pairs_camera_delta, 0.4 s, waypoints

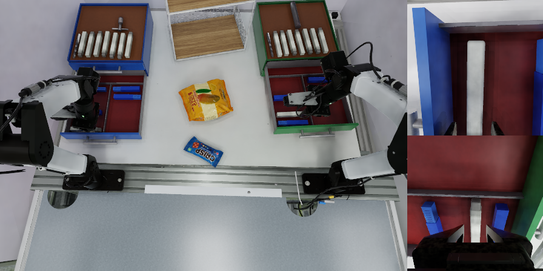R 341 -87 896, -31 30 90, 5 95 -30, 32. L -412 -34 920, -30 42 86, 2 -90 45, 30. Camera 898, 0 -35 -94

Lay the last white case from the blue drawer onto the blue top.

R: position x=+0 y=+7 z=+18 rotation rx=-3.9 ry=+1.0 rz=+0.2 grip=+1 | L: position x=+0 y=+6 z=+17 rotation rx=-2.9 ry=+0.0 rz=+0.5 grip=+1
